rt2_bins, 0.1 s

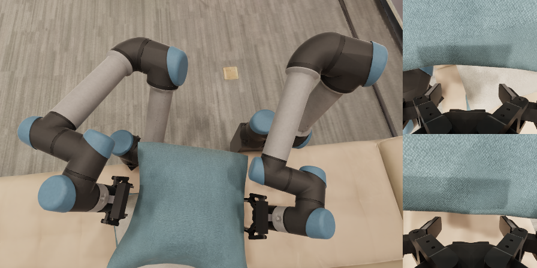R -364 -135 704, 12 55 -83, 97 -25 -3, 85. L -257 256 784, -8 -20 -98, -97 26 3, 85. Camera -294 10 1534, 30 -5 -95, -15 -99 0

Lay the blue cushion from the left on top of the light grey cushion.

0 127 130 129 127 128 129 0 124 131 127 126 127 129 0
